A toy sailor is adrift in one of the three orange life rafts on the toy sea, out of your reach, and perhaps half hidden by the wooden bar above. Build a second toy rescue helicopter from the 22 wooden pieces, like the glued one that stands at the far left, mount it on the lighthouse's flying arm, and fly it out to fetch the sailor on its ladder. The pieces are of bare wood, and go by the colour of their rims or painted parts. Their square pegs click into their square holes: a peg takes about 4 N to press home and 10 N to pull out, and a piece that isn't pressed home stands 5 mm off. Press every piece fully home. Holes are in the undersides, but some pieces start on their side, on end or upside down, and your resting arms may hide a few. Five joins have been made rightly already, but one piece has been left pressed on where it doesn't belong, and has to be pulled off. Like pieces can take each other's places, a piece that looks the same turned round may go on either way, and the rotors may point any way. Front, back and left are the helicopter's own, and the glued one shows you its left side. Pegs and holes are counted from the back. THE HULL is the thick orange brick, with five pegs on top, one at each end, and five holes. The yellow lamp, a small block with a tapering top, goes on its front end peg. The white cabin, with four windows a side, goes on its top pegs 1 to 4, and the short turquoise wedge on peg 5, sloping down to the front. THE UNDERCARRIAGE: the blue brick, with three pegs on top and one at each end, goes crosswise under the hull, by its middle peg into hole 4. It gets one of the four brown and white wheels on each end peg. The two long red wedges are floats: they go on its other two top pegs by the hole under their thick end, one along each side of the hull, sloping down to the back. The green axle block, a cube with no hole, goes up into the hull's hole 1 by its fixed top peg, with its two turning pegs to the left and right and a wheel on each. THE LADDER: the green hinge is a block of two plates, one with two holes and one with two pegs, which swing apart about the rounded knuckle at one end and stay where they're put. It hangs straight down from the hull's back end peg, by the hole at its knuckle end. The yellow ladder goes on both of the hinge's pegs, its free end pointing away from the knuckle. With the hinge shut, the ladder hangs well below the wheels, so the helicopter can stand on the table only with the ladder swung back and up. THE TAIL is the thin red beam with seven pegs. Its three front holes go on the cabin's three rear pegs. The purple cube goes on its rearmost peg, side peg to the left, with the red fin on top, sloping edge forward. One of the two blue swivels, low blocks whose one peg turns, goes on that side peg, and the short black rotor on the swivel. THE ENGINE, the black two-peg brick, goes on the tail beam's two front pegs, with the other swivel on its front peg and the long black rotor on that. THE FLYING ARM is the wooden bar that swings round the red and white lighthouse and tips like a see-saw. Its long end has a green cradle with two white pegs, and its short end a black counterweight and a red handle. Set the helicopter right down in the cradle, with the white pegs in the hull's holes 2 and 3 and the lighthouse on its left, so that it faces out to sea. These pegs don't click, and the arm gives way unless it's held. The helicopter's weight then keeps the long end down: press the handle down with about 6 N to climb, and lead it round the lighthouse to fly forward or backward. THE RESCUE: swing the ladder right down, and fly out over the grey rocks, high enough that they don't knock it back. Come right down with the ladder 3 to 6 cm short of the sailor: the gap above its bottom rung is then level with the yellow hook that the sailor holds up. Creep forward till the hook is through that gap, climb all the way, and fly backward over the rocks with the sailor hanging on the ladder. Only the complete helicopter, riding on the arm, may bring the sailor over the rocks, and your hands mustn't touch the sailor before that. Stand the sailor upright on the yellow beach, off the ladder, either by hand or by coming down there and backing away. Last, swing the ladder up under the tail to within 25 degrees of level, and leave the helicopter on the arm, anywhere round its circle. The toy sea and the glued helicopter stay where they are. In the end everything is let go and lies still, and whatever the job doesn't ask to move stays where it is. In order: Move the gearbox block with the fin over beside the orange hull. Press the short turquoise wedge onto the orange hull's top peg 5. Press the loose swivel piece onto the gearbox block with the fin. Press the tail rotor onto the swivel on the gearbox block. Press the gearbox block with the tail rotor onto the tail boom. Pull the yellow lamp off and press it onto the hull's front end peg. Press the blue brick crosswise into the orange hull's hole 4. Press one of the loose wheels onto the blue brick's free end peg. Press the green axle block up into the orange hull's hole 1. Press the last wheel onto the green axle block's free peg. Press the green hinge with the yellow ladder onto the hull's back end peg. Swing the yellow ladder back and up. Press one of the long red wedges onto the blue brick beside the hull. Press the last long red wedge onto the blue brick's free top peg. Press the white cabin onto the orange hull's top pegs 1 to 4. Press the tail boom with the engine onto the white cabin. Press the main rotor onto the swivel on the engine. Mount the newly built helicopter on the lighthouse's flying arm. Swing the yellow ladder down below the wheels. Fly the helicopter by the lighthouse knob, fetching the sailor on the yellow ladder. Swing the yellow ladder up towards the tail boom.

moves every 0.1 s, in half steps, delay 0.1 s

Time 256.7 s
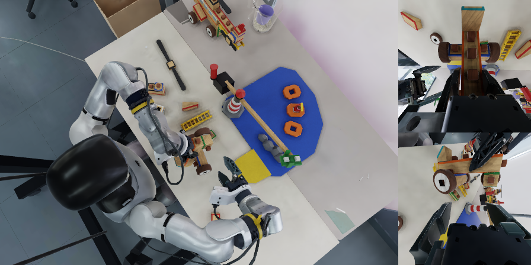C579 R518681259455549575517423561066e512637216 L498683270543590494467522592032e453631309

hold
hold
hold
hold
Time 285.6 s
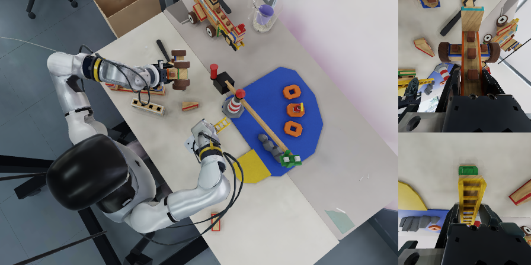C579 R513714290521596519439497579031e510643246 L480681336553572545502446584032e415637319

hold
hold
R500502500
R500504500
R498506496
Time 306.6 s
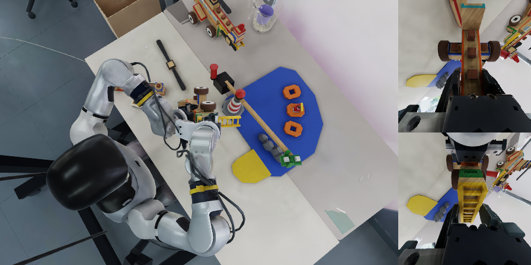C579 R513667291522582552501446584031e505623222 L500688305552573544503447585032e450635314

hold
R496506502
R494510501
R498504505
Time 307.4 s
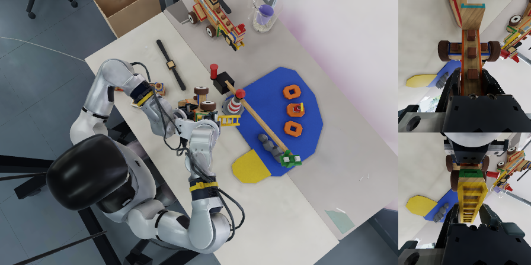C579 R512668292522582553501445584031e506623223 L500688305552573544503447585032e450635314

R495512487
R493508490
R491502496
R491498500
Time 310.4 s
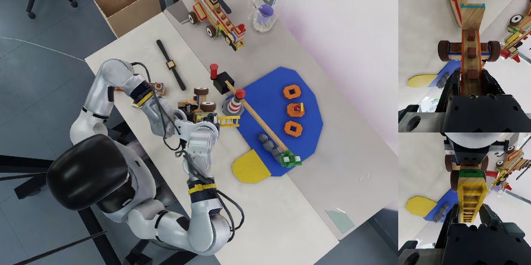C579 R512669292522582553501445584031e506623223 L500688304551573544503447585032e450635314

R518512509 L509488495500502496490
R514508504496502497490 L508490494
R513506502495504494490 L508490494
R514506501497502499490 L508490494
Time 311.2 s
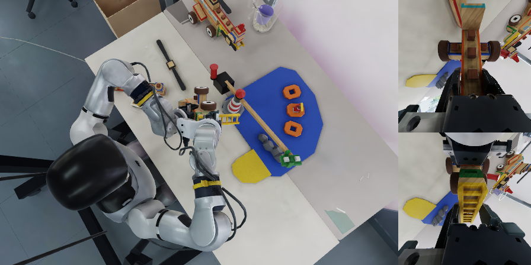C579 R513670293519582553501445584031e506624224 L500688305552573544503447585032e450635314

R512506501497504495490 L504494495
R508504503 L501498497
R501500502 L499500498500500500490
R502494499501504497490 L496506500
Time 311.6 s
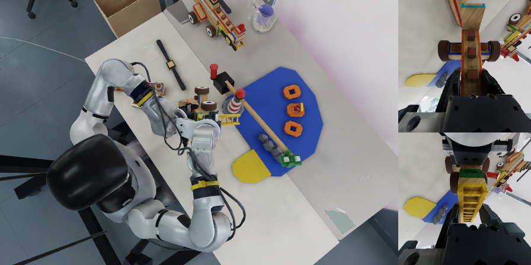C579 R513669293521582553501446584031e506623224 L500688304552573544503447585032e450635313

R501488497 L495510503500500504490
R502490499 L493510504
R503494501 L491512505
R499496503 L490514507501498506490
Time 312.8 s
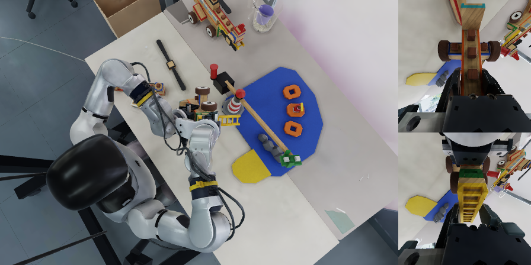C579 R513668292523582552502446584031e506623224 L501687304554572544502447585032e450635314

R503494501 L495508503
R503494501 L495506503
R503496501 L495506503
R501496502 L495508503
R503496501 L495508503
R501496502 L495506503
L494508501
L494508501
R501500502 L494508501
R500504504 L494508501
R500504504502500499514 L494508501
R499504503502500499513 L494506501
R498504501500500500511 L496504500
R502508499 L507492492
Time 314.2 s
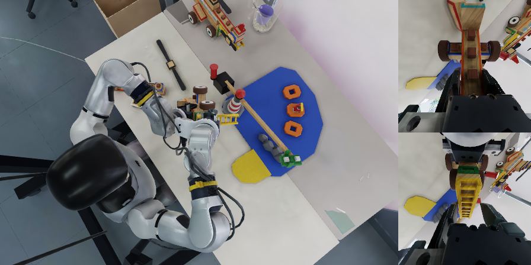C579 R512668293522582553501445584043e506623224 L499689306550574545503446584032e450636314

R504510498 L507492492
R504510498 L505492493
R502510499 L504494495
R504508498 L503496496
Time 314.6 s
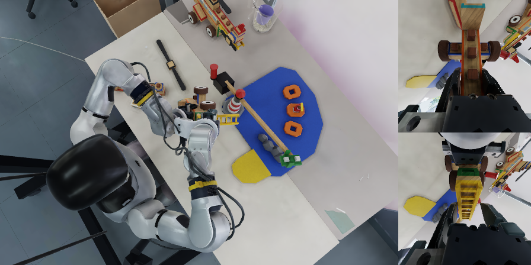C579 R512668293523582553501445584043e506623224 L500689305552573544503447585032e450635314

R502502495
R498494492
R494480485
R490468481
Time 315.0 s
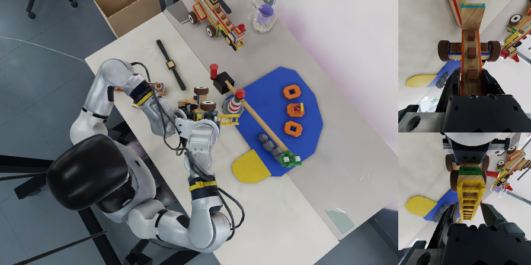C579 R513667292523582552502446584043e505623222 L500688305552573544503447585032e450635314

R484458474
R480452470
R487460466507506505500
R496470466514516509500
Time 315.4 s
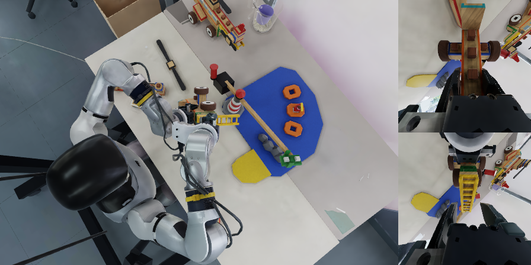C579 R511659287524581554503444583043e504622216 L500688305552573544503447585032e450635314

R514494463522532511500
R525512462529540512500
R535526459539546514473
R542534455543550513473
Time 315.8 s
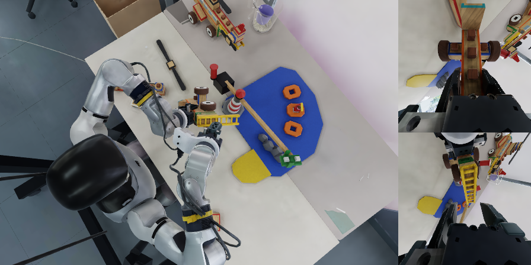C579 R515659280531572562525430567031e503626207 L500688305552573544503447585032e450635314

R539536459546544514484
R538536464547536516500
R531532477551524520500
R525530487555514523500
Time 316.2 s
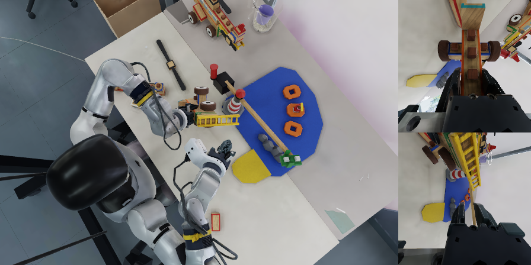C579 R523665273542555572547419535016e501634197 L500688305552573544503447585032e450635314

R515524499552502525500
R509518509548494527500
R507510517545486526500
R503512519544482531500
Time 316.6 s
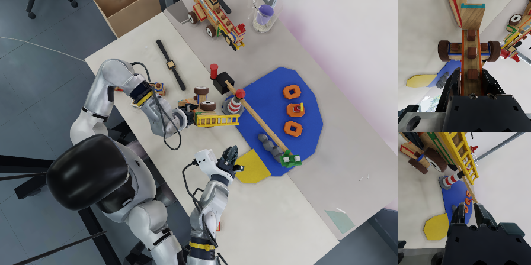C579 R527669273535538585562422510016e499640192 L500688305552573544503447585032e450635314

R500510522542480537500
R498510526542476541500
R498508530542474550500
R499504532543472556500
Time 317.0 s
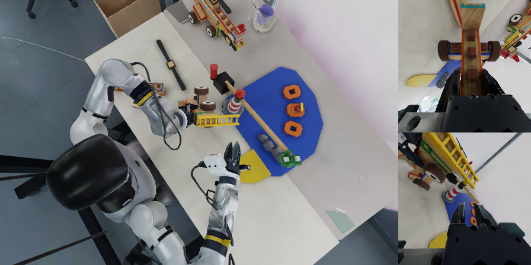C579 R527674277516525596578437504016e504642197 L500688305552573544503447585032e450635314

R501496536543472561500
R504488538544472563500
R512482539542476562500
R514480540537478562500
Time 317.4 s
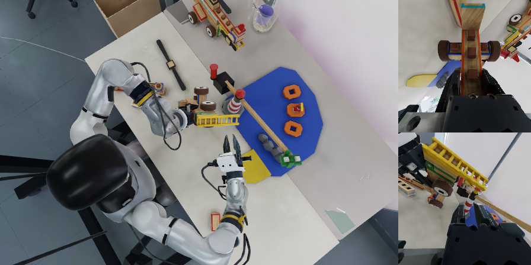C579 R524678284489508599595471512016e513648210 L500688305552573544503447585032e450635314

R514478540533480559500
R514480535529482555500
R512476539524488546500
R502476546520488537500
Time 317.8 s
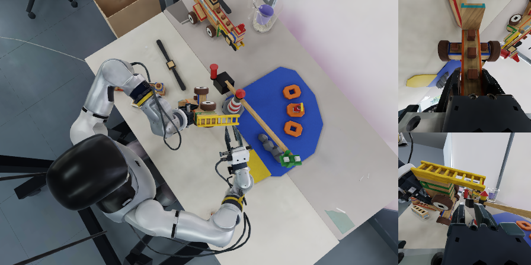C579 R525679291479488597598503521016e515659219 L500688305552573544503447585032e450635314

R497466551514494522500
R496466552509498509500
R499476532
R499484516e499506503
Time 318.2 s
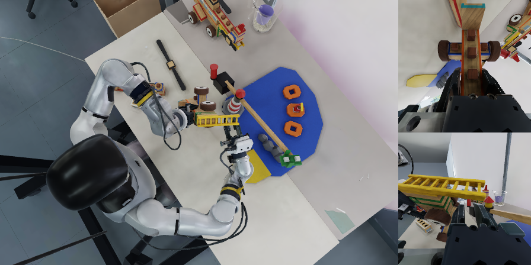C579 R524676300477481595596511525016e515664222 L500688305552573544503447585032e450635314

R502488504e499506494
R498488501
R498486501
R498490501
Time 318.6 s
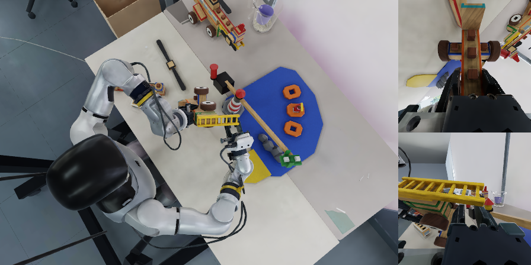C579 R525675300478480596596512524016e515665223 L500688305552573544503447585032e450635314

R498492501
R498492501
R498494501
hold
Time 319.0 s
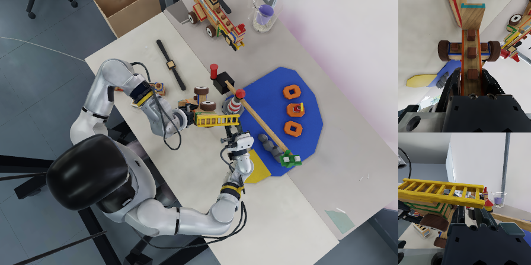C579 R524674300478479595596511525016e515664222 L500688305552573544503447585032e450635314

hold
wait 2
R496488493497500504500
R493478486496502509500
R492466480497500508500
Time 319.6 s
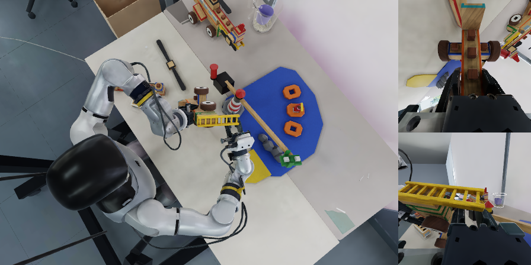C579 R525672299479480596596512523016e515662220 L500688305552573544503447585032e450635314

R491464478
R489460474e494484458
R490456472e491484453
R482450474
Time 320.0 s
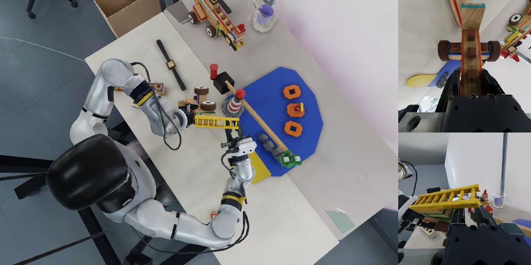C579 R524666294481481596596515522016e515657214 L500688305552573544503447585032e450635314

R474448477
R470454477
R465456480
R461460482
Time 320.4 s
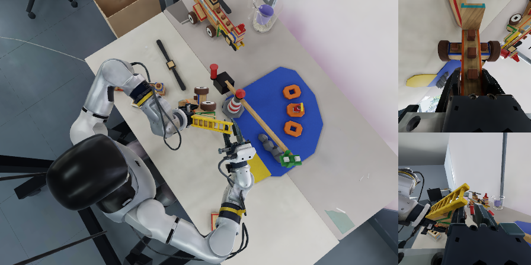C579 R521657289480481596596515523016e512653207 L500688305552573544503447585032e450635314

R457464482
R469478489
R482490496
R503506505
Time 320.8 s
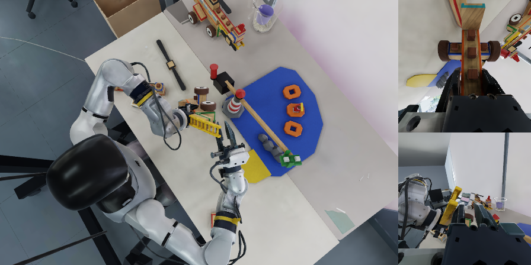C579 R516653287480480596596515523016e511650203 L500688305552573544503447585032e450635314

R515512508
R519516490
R520516469e489512479
R515516456e483506468
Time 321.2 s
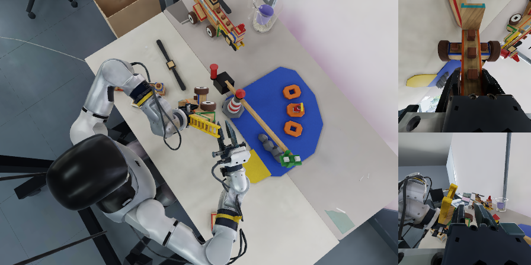C579 R518655286479481596596515524016e511651203 L500688305552573544503447585032e450635314

R512510453
R488502468503492489540
R473508478505488484540
R455516483504482473540
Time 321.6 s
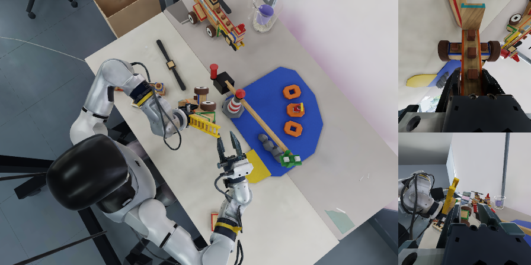C579 R518656280476480595596510526049e509651199 L500688305552573544503447585032e450635314

R447524481504478469532
R440534473500476462520
R439540466500476457508
R441550461498476454500
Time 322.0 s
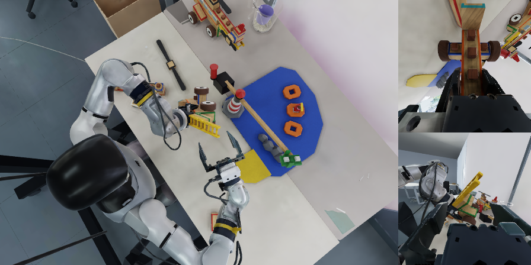C579 R508660276459486590591488539081e508651198 L500688305552573544503447585032e450635314

R445554456497476452500
R452560453494478449500
R460566449491482448500
R468572447488484447500
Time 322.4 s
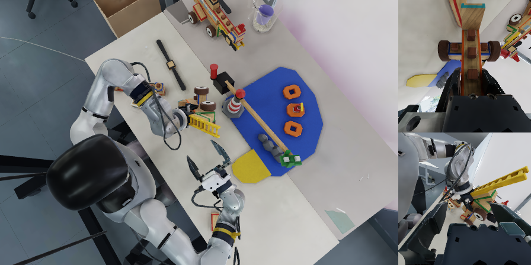C579 R499669268445504584576462552081e506650196 L500688305552573544503447585032e450635314

R473578444484484448500
R484582439478486446500 L506492499494494492490
R488586434474486446500 L512486496485490485490
R500586428468488444500 L520474494478486475490
